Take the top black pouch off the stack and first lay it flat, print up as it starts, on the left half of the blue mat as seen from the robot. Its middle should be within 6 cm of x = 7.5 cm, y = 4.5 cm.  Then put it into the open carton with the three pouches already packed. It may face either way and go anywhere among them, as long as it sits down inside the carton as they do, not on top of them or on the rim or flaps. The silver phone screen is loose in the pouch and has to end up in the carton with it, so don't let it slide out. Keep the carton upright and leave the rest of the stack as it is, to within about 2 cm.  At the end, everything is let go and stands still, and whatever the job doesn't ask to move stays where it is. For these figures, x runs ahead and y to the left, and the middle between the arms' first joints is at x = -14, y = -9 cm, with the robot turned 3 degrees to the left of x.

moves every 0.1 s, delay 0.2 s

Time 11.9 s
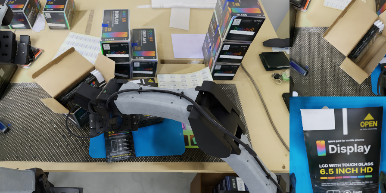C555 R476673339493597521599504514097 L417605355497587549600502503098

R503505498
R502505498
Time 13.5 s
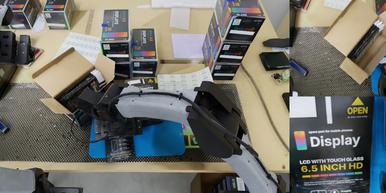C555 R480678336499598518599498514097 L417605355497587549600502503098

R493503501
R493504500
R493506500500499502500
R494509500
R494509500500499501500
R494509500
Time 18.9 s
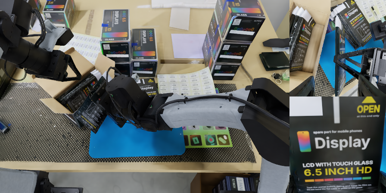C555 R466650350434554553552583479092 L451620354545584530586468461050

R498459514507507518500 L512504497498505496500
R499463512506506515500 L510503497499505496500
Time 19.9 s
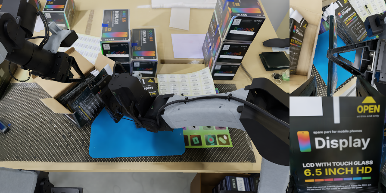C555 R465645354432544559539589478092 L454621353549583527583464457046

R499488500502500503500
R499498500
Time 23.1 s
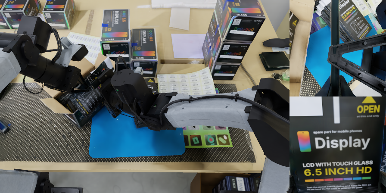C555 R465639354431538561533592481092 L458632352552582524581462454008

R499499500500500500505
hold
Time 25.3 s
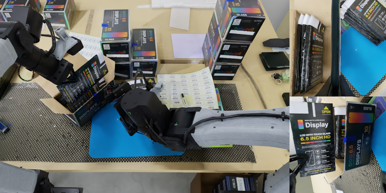C555 R480637340443545569538589473097 L448633361539587530579485441008

R514500494499503500500 L491502507499503504500
R513500495499503500500 L493502505499502503500
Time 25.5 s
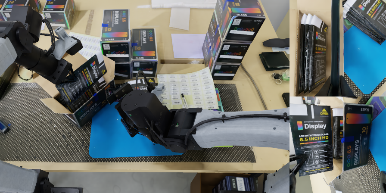C555 R480637340444546569538588473097 L448633362538587531579487440008

R512500495499503500500 L494501503
R512500494499503501500 L495501503
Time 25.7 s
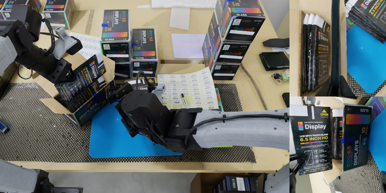C555 R481637340444546569538588472097 L447633362537588531578489439008

R510499495 L496501503
R507500497 L496501503
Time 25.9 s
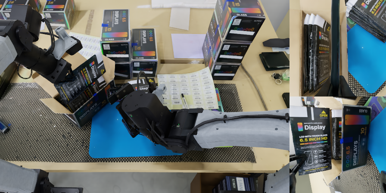C555 R482637340444546569538588472097 L447633363537588531578489438008

R503501500 L497501502
R501502500 L498501499
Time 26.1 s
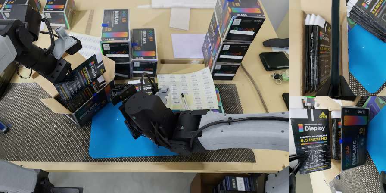C555 R483636339445545570536589471097 L446633363536588531578490438008

R500502500 L499501498
L499500498
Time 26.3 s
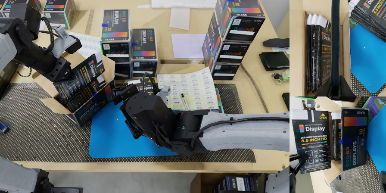C555 R484636339445545570536589471097 L446633364536588530578490438008

hold
hold
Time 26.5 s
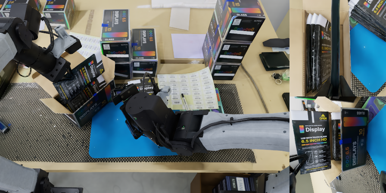C555 R484636339445546570536589471097 L446633363536589530578489438008

hold
hold
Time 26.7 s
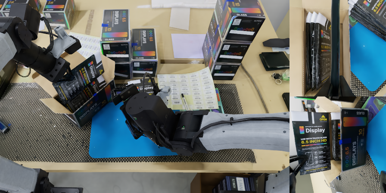C555 R484637339445546570536589471097 L445633363536589529578489438008

L501502501
L501504502
L502507502
L503510503501501499500
L504513504
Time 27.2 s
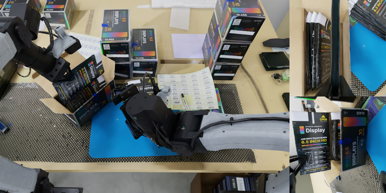C555 R484637339445546570536589471097 L445634363536589529578489438008

L505517505
L505520504
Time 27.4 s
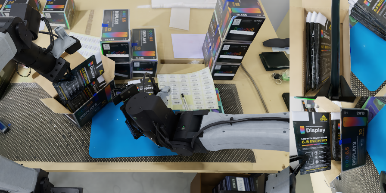C555 R484637339445546570536589471097 L445634363536589529578489438008

L505521505
L504523504
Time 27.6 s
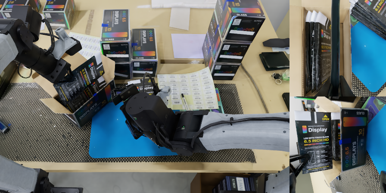C555 R484637339445546570536589471097 L445636364536589529578489438008

L504525505
L504529504
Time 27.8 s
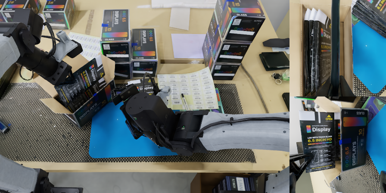C555 R484637339445546570536589471097 L445638364536589529578488438008

L503532504
L503533504503500499500
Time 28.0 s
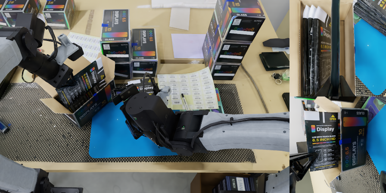C555 R484637339445546570536589471097 L445642364536589528578488438008

L503533505503500499500
L503523505503500499500
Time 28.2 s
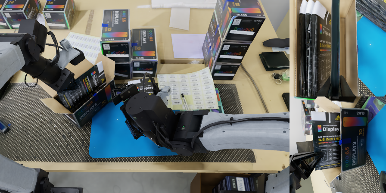C555 R484637339445546570536589471097 L445646363536589528578488438008

L503521506503500499500
L503519505503500499500
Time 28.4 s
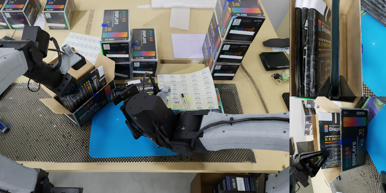C555 R484637339445546570536589471097 L445652363536589527578488438008

L503521503503501499500
L503518501
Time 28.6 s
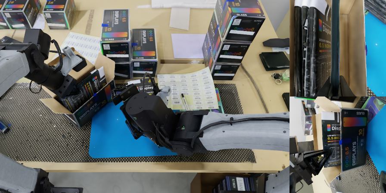C555 R484637339445546570536589471097 L445653364536589528578488438008

L503515501
L503514501
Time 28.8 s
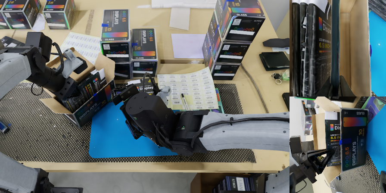C555 R484637339445546570536589471097 L445655364536589528578488438008

L503515500
L503515499
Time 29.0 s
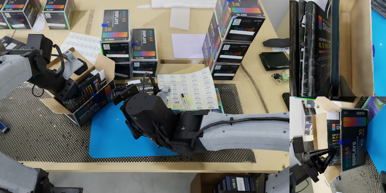C555 R484637339445546570536589471097 L445657364536589529578489438008

L503514499
L503513500
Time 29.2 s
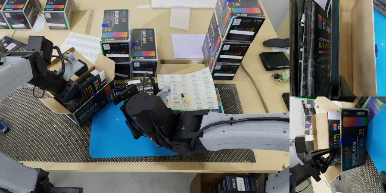C555 R484637339445546570536589471097 L445659364536589529578489438008

L503511500
L503509499
